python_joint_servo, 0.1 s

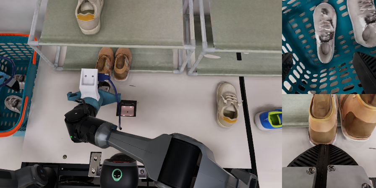R joints 69 130 -96 -50 57 98, 312 121 191, 68 -1 -73, -1 -100 1, 0. L joints 34 104 -58 3 44 -31, 258 483 139, 4 7 -100, 90 -43 0, 96. Camera 88 -18 846, 29 0 -96, 3 -100 0
right.servo_j([1.207, 2.262, -1.677, -0.873, 1.001, 1.712])
right.gripper.move(0.000)
left.servo_j([0.592, 1.821, -1.005, 0.046, 0.760, -0.533])
left.gripper.move(0.096)

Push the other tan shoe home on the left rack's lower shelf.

right.servo_j([1.190, 2.269, -1.680, -0.910, 0.991, 1.734])
